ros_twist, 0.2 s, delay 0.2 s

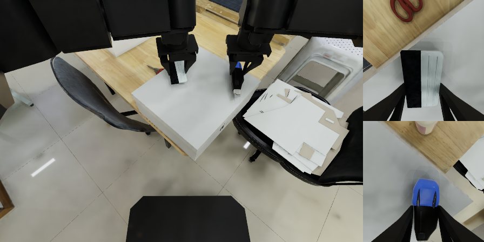R 582 -138 135, 2 -1 -100, -7 -100 1, 34. L 594 40 127, 0 1 -100, 17 -99 -1, 47. Base. Camera 218 26 473, 50 0 -87, 0 -100 -1

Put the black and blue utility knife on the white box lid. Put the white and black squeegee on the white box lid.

right_twist: {linear: {x: -0.002, y: 0.000, z: -0.009}, angular: {x: 0.00, y: 0.00, z: 0.00}}
right_gripper: {position: 0.058}
left_twist: {linear: {x: -0.002, y: 0.002, z: -0.012}, angular: {x: 0.00, y: 0.01, z: 0.01}}
left_gripper: {position: 0.071}
cmd_vel: {linear: {x: 0.000, y: 0.000}, angular: {z: 0.00}}
